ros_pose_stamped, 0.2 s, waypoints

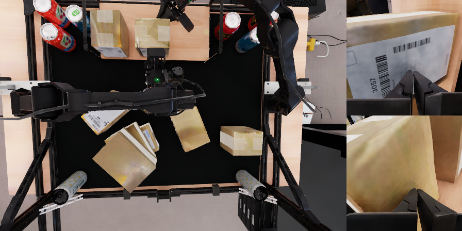R 257 17 129, -59 73 -35, 80 56 -20, 0. L 153 29 127, 84 9 -54, -54 6 -84, 0. Camera 6 6 751, -8 -7 -99, 0 -100 7
right_pose: {position: {x: 0.2570, y: 0.0171, z: 0.1290}, orientation: {x: -0.431, y: -0.700, z: -0.188, w: 0.538}}
right_gripper: {position: 0.0000}
left_pose: {position: {x: 0.1532, y: 0.0293, z: 0.1270}, orientation: {x: -0.615, y: 0.624, z: -0.300, w: 0.376}}
left_gripper: {position: 0.0000}

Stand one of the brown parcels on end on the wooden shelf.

right_pose: {position: {x: 0.2531, y: 0.0191, z: 0.1201}, orientation: {x: -0.430, y: -0.699, z: -0.179, w: 0.543}}
left_pose: {position: {x: 0.1573, y: 0.0305, z: 0.1187}, orientation: {x: -0.615, y: 0.621, z: -0.300, w: 0.382}}
